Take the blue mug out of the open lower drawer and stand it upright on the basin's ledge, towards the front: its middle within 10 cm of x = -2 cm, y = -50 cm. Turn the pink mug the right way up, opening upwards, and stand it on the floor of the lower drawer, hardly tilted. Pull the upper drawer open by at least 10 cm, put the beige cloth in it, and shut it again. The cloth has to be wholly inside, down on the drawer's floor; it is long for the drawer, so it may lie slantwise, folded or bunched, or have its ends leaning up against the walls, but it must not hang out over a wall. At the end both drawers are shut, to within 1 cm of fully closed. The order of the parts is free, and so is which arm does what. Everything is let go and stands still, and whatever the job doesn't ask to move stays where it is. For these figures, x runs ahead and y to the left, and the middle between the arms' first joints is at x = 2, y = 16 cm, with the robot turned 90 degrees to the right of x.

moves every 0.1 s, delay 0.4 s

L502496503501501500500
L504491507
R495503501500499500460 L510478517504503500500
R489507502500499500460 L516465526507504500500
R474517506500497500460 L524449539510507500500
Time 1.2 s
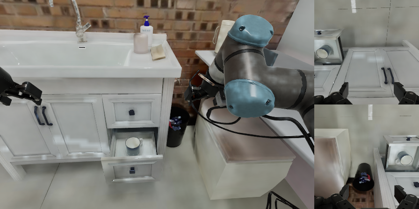C536 R544586368497588546400501492088 L398584358498587549400501494088

R460527509499496500490 L530436550512508500500
R441539512499493500465 L537428559514510500500
R425549515499492500481 L542424566515510500500
R414556517499490500489 L547428573515511500500
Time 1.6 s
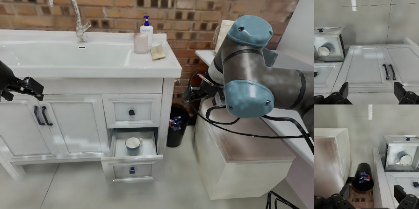C536 R542587369497588547400501491071 L400578362499585552400502496088

R407561518498489500489 L551433577515511500500
R403563518498489500500 L555444582513511500500
R401564518498489500500 L559452586512510500500
R402567519498489500500 L562465589511510500500
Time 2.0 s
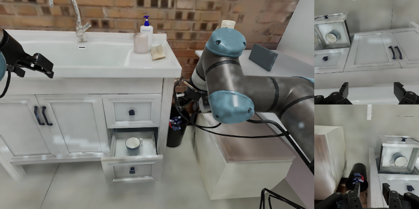C536 R528596372494589546401501486037 L409561376504579562400502505088

R404570520499489500500 L564475591510509499500
R410576523499489500500 L566486593508508499500
R416581525499489500500 L567494593507508499500
R425587528499489499500 L568500593506508499500
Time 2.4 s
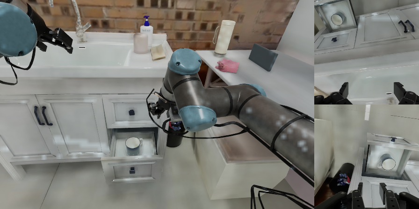C536 R505611378490589544403500476036 L423548396510572569401501514088

R432591531498489499500 L569503593506508499500
R444588530498490499500 L569505594506508499500
R453583528499491499500 L569505594506508499500
R465566522499493500500 L569506593505508499500
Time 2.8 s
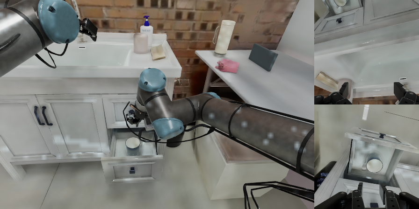C536 R484629384486590541405500467036 L438544418516567573402500520088

R474551517499495500500 L568506592505507499500
R484533511500497500500 L562506584505507499500
R490520507 L556505576504506499500
R495511504 L544505559503505499500
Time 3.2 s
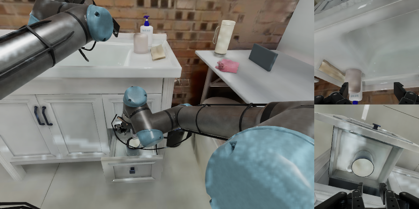C536 R471650391483591539408500460036 L455545441521563575404500527088

R497505502 L534504545503504499500
R498503501 L522503529502503500500
L514502517
L508501509
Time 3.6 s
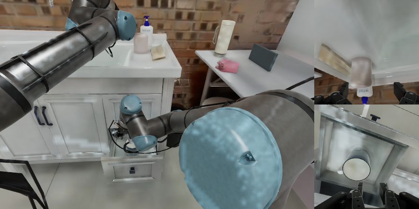C536 R467657394482591538409500458036 L470547460525560576405500532088

L505500504
L503500502
hold
hold
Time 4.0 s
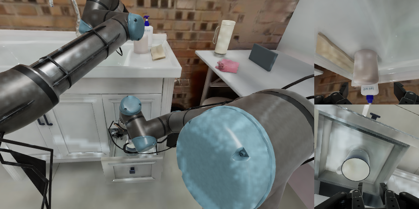C536 R467658394482591539409500458036 L474547467527559576406500534088

hold
hold
hold
R500504500 L501504503
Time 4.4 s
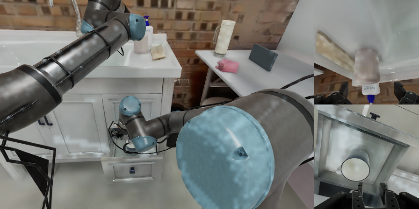C536 R467658394482591539409500458036 L475547468528559576406499534088

R501509500 L503508507
R501523501 L509518516
R501536501 L513526526
R502543501 L515529531
R502546502 L516530534
R502544501 L515530535
R502541501 L514529536
